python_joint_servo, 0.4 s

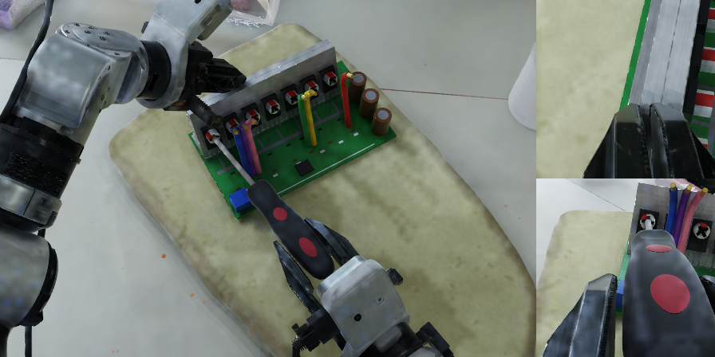R joints -28 -74 63 -45 46 -7 -29, 261 -49 144, 79 60 -12, 61 -78 12, 26. L joints -81 24 -30 49 -31 57 -41, 436 18 118, 40 -61 -68, -71 -68 20, 0. Camera 79 -29 682, 40 2 -92, 4 -100 0
right.servo_j([-0.494, -1.290, 1.095, -0.785, 0.800, -0.116, -0.508])
right.gripper.move(0.026)
left.servo_j([-1.418, 0.419, -0.521, 0.852, -0.547, 0.990, -0.717])
left.gripper.move(0.000)

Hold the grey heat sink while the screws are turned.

right.servo_j([-0.655, -1.408, 1.146, -0.829, 0.373, 0.189, -0.384])
right.gripper.move(0.015)
left.servo_j([-1.381, 0.404, -0.538, 0.852, -0.551, 1.043, -0.705])
